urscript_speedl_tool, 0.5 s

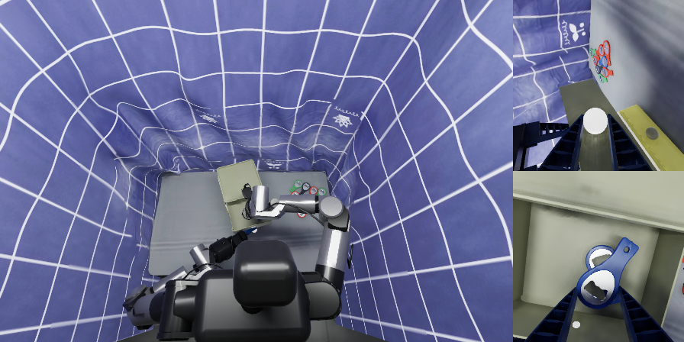R 10 1155 362, -10 98 18, 87 -1 50, 48. L 6 1175 286, 75 38 54, -38 92 -11, 27. Camera 1351, 2 89 46, 100 -2 0

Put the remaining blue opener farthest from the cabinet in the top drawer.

speedl(in_tool([-0.007, 0.000, 0.032, 0.00, 0.00, 0.00]), a=5) # right
rq_move(242) # right
speedl(in_tool([0.000, 0.000, 0.000, 0.00, 0.00, 0.00]), a=5) # left
rq_move(255) # left
